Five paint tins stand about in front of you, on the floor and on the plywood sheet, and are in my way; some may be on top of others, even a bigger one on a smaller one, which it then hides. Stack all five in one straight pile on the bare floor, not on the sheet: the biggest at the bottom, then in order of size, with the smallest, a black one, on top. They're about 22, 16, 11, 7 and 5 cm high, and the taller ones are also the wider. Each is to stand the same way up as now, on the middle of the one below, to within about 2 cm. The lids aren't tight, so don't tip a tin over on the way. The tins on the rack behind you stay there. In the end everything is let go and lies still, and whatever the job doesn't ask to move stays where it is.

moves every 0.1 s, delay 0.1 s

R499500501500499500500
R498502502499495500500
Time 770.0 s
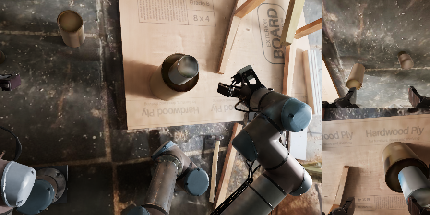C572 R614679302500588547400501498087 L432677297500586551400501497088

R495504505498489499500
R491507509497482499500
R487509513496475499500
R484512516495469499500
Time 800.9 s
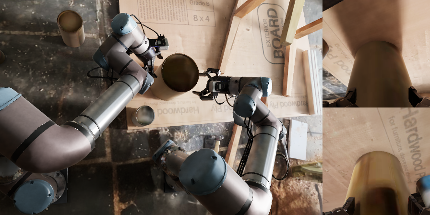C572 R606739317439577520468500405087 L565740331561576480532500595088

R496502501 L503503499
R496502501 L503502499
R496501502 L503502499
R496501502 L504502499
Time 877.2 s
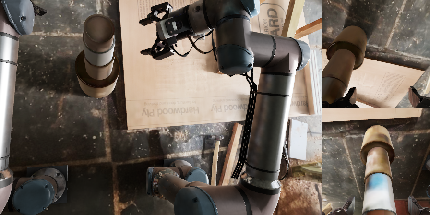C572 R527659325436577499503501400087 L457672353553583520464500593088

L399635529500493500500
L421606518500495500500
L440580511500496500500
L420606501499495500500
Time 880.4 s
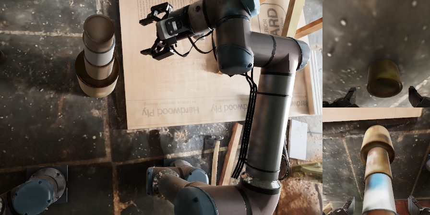C572 R527659325436577499503500400087 L386771341550582530448501585088

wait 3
L499505502
L499510503
L500514505
L501518506
L504519506
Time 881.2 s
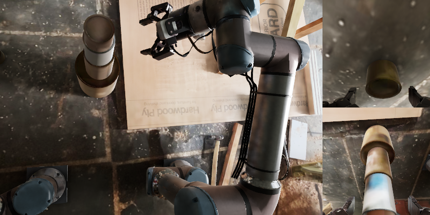C572 R527659325436577499503500400087 L385772342549582530448500585088

L506519506
L508519506
L510520506
L510520505
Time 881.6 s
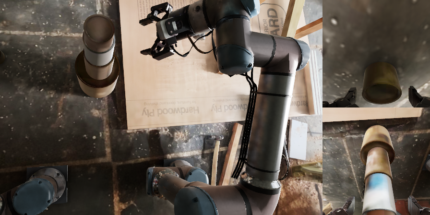C572 R527659325436577499503500400087 L386776344549582530448500585088

L511520505
L510518504
L509516504
L507513503500500500460
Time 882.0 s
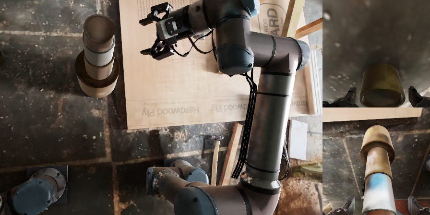C572 R527659325436577499503500400087 L389780345549582530448500585088

L505511502500500500460
L503508501500500500460
L502506500
L502504499499500499460
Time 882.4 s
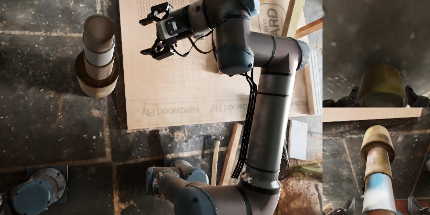C572 R527659325436577499503500400087 L390782346549582531448499585075

L502503499499500499460
L502502498499500499460
L501501498499500500460
L501494498
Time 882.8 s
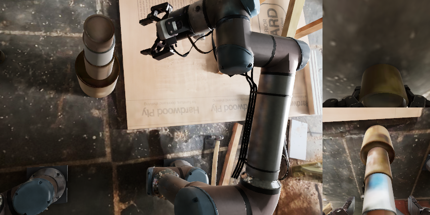C572 R527659325436577499503500400087 L390782346549581531448499585072

L501487498
L501478498
L500470500
L500474500
L500481501
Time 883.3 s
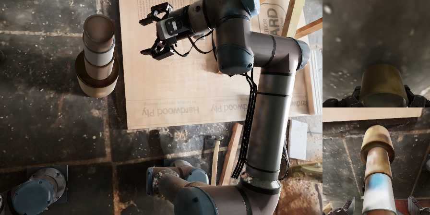C572 R527659325436577499503500400087 L390779345549582530448500585072

L500488501
L500493501
L500495501
L500497501
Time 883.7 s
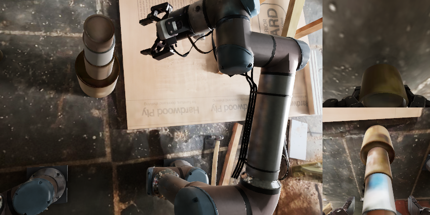C572 R527659325436577499503500400087 L390775346549582530448500585072

L500498500
hold
hold
hold
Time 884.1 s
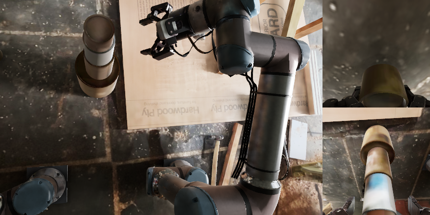C572 R527659325436577499503500400087 L390774346549582530448500585072

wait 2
L503493499
L506486499
L515466497
L523449495
L530433494
L535422493
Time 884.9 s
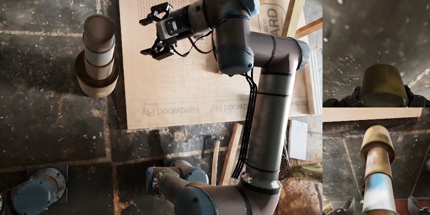C572 R527659325436577499503500400087 L393767345549582530448500585072

L538416492
L530435493
L531433493
L531431493
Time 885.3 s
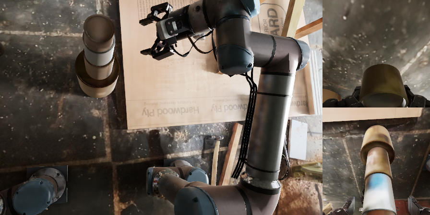C572 R527659325436577499503500400087 L401749344549582530448500585072

L535424492
L537416493
L529434494
L530432494
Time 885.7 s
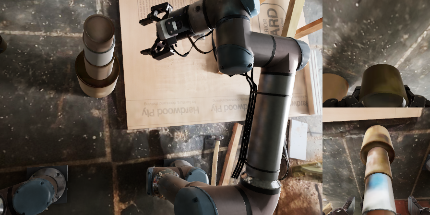C572 R527659325436577499503500400087 L409731342549582530448500585072

L531430494
L534423493
L537416493
L529434494
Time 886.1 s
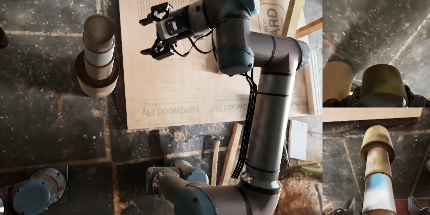C572 R527659325436577499503500400087 L417715341549582530448500585072

L530432494
L531430493
L535423493
L541418492
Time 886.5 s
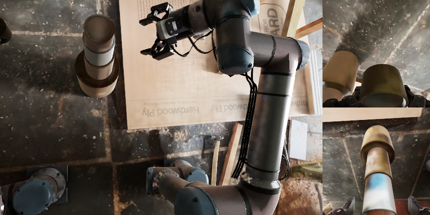C572 R527659325436577499503500400087 L424697339549582530448500585072

L533436493
L536435493
L540435492
L546430491
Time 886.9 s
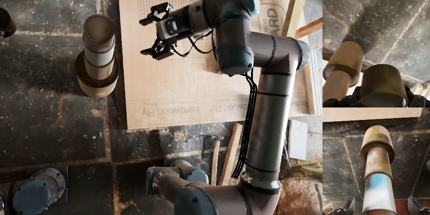C572 R527659325436577499503500400087 L433680337549582530448500585072

L554427489
L543443491
L546443490
L551444489
